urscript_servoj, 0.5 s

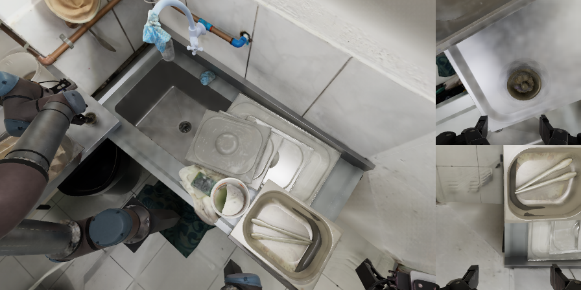R joints 46 -128 110 -94 -71 -40, 372 -342 429, 49 -1 -87, 0 100 -1, 88. L joints 146 -82 116 -127 -107 83, 233 726 123, 27 -14 -95, 46 89 0, 67. Camera 251 37 998, 23 18 -96, 61 -79 0
servoj([0.7955, -2.2283, 1.9263, -1.6483, -1.2309, -0.6994]) # right
rq_move(0) # right
servoj([2.5499, -1.4296, 2.0318, -2.2106, -1.8729, 1.4559]) # left
rq_move(60) # left

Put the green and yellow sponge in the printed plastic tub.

servoj([2.5310, -1.4419, 2.0434, -2.2156, -1.8766, 1.4418]) # left
rq_move(0) # left
